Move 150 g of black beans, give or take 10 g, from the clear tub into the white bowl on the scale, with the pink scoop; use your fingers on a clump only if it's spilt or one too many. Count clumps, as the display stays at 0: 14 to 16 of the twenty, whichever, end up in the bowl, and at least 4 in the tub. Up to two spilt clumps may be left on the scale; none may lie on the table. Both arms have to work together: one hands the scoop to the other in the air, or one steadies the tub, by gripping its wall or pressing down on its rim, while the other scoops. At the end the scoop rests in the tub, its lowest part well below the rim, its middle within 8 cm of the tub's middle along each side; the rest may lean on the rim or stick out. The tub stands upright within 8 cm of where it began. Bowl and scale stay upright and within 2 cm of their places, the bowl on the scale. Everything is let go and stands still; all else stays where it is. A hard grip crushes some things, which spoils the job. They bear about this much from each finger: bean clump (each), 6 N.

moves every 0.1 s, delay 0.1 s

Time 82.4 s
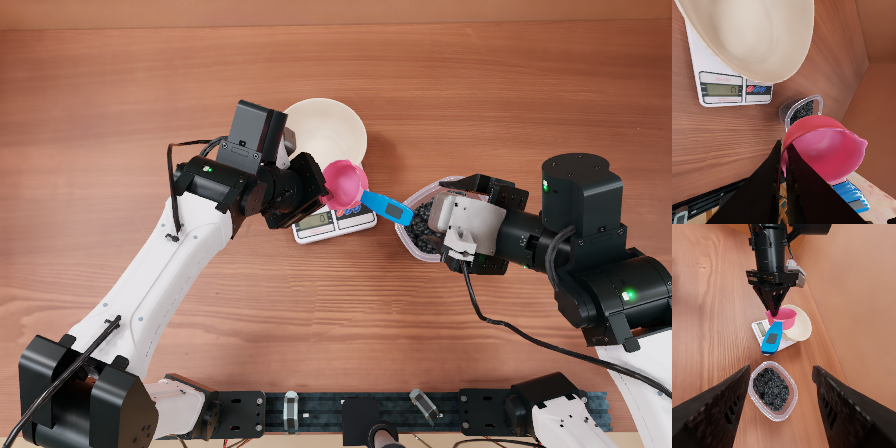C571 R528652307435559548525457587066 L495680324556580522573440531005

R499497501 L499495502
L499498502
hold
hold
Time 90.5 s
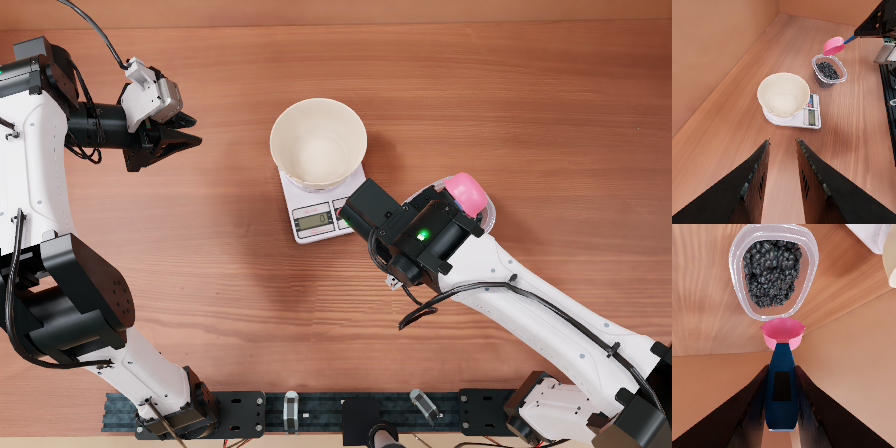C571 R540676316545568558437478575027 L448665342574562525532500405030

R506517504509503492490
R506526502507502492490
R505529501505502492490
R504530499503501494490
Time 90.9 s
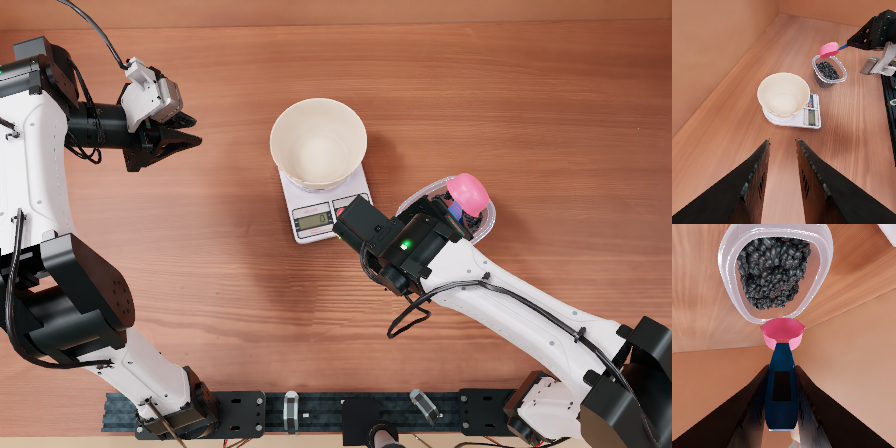C571 R540685317551560562436479574027 L448665342574562525532500405030

R502529498502501497490
R501523498
R501520498500501500490
R502518497498502502490
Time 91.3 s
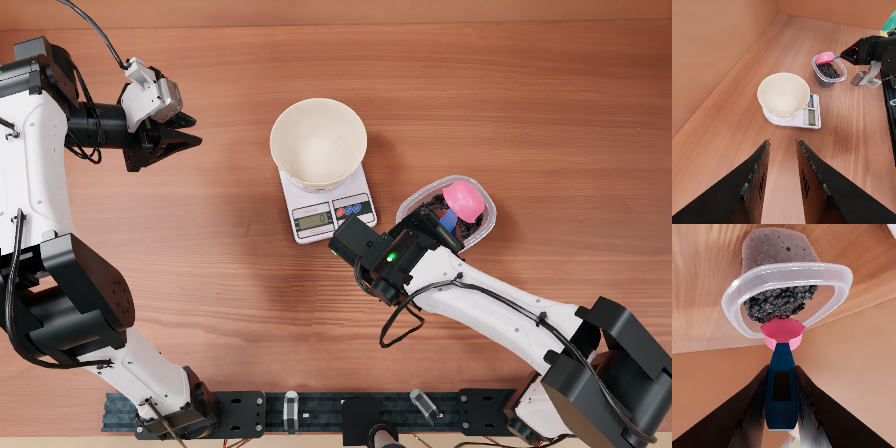C571 R540692317552557564434479572027 L447665342574562525532500405030

R502516495497503503490
R499515492493502504490
R495517490490500505490
R493517487485498510490
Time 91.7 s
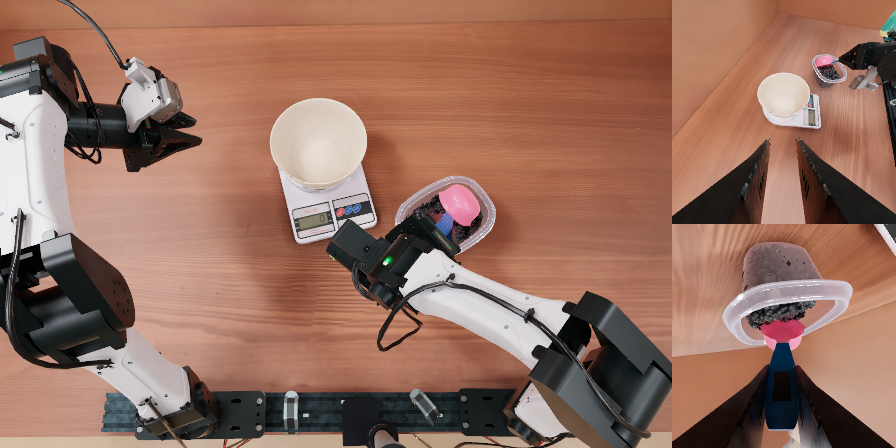C571 R539695316551558564434479572027 L447665342574562525532500405030

R490516485481496515490
R492511485480494524490
R492505488481494532490
R493503489481493538490
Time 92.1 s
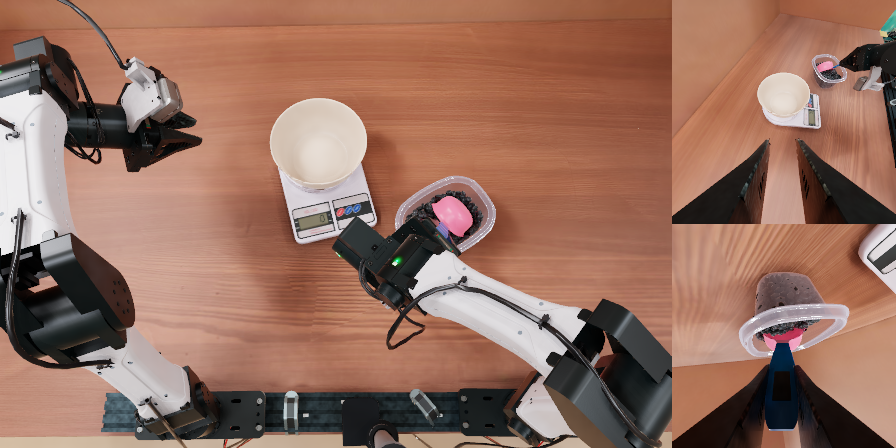C571 R538697314542570558434479573027 L448665342574562525532500405030

R491503489481492540490
R488502489480491541490
R485500489480490542490
R484498490480490541490
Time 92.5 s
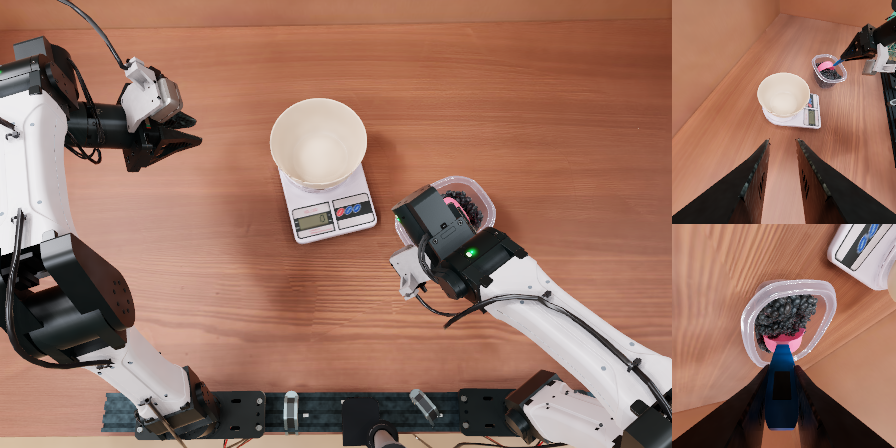C571 R543695315513586549446465577027 L448665342574562525532500405030

R481495491480489542490
R481493493480489542490
R481490496481490544490
R485490498484495545490
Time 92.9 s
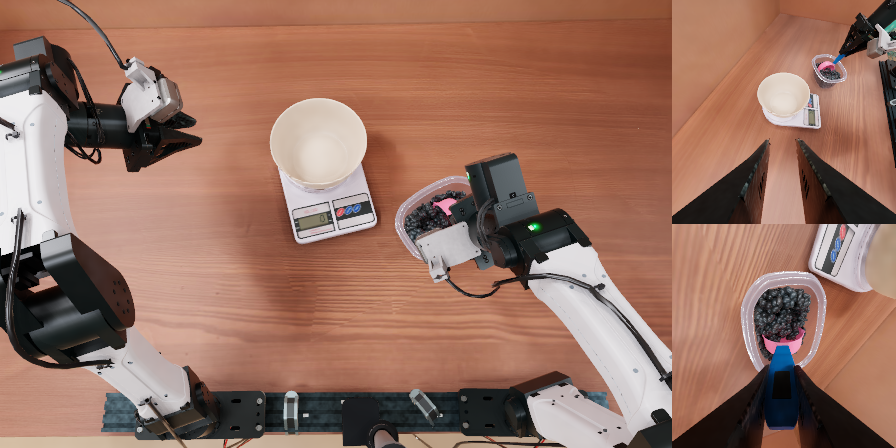C571 R547694317485593535458462583027 L447665342574562525532500405030

R489489499486499546490
R493489497490505545490
R494489496494508545490
R494488493497510542490
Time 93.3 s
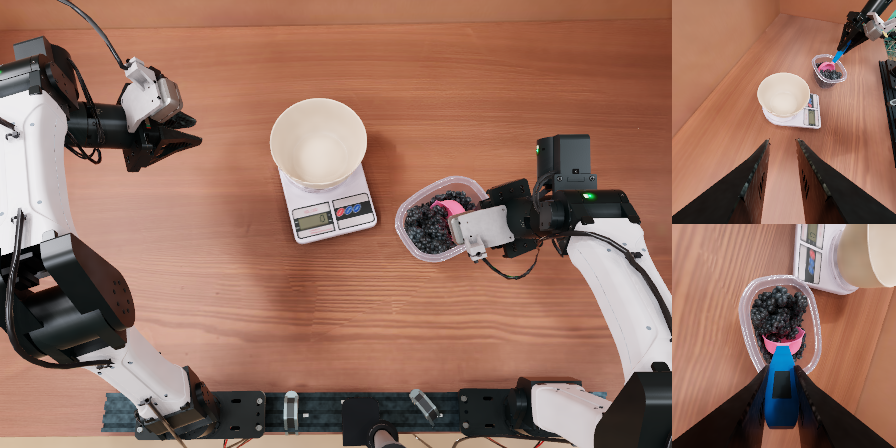C571 R553696318457586528480461590027 L447665342574562525532500405030

R495486491499510540490
R497480493500508535490
R500475497500508531490
R499470500501505524490
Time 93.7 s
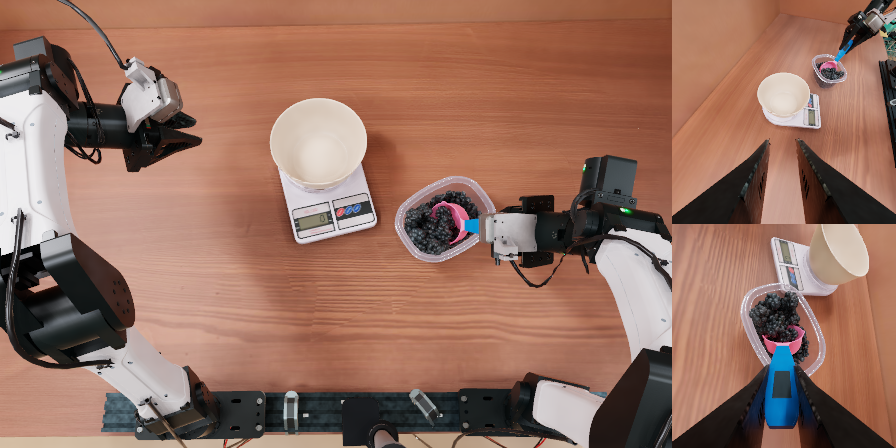C571 R557696315440573533503461592027 L447665342574562525532500405030

R498468502500504519490
R497467505502502514490
R498468509503502511490
R498473509504501509490
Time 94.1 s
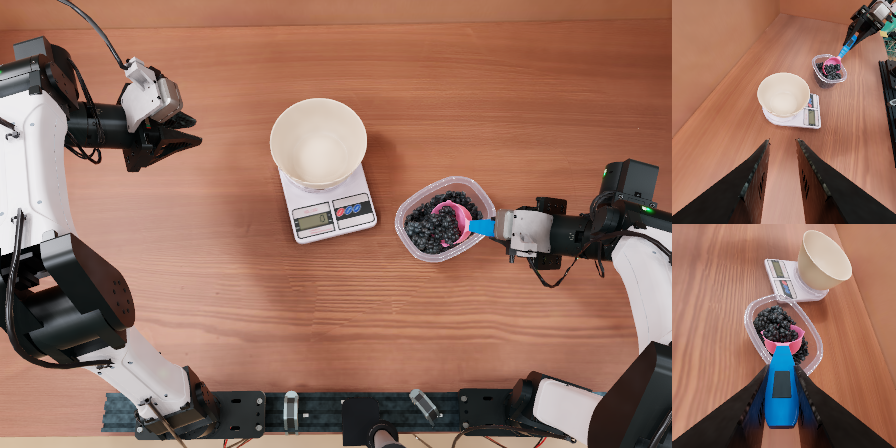C571 R557692314435569532509466594027 L447665342574562525532500405030

R499477509505501508490
R499481508505501508490
R499481507505502508490
R498481507505502508490
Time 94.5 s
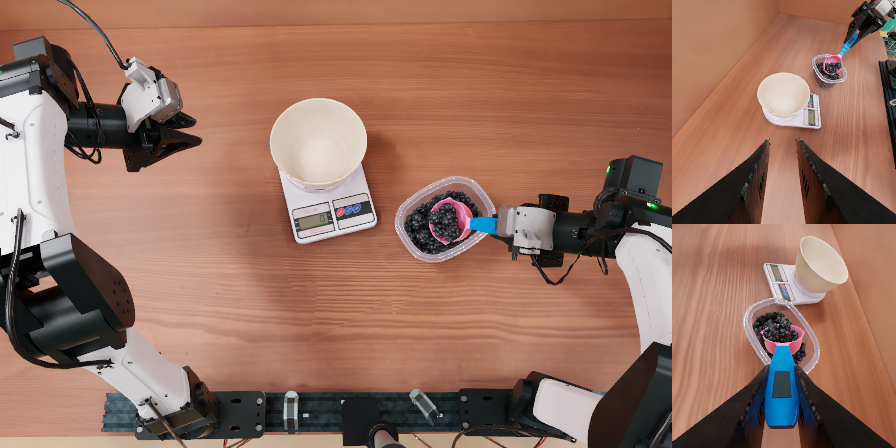C571 R557691314434568532510466593027 L447665342574562525532500405030

R498482507504502508490
R498483507504501507490
R497486505503501505490
R497492502502500504490
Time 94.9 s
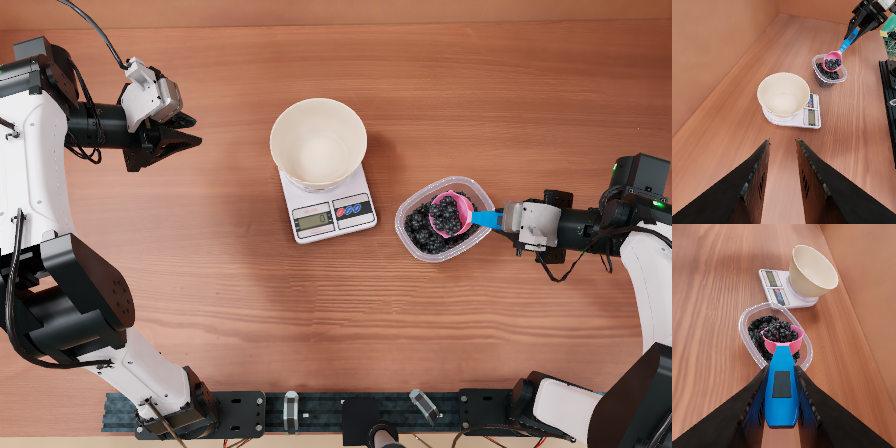C571 R557687316431564535512463592027 L447665342574562525532500405030

R498496500
R499498500
hold
hold
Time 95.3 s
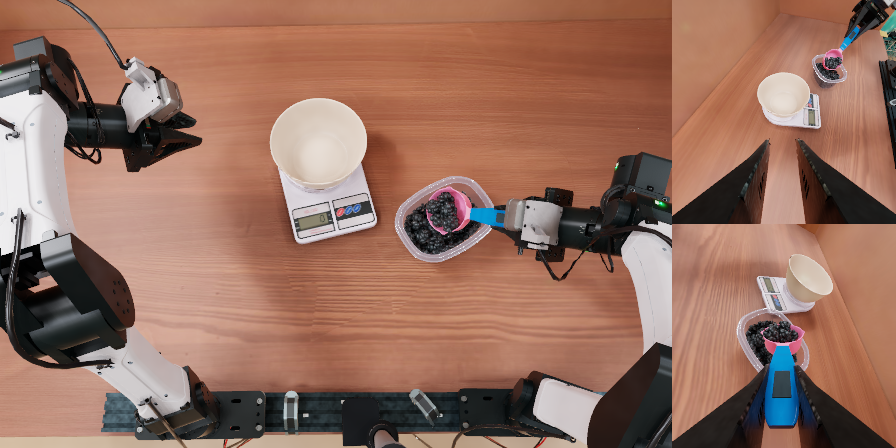C571 R556686316430562535513463592027 L447665342574562525532500405030

hold
R499497501499502500490
R497493502499503500490
R491486504499505500490
R486481507499507500490
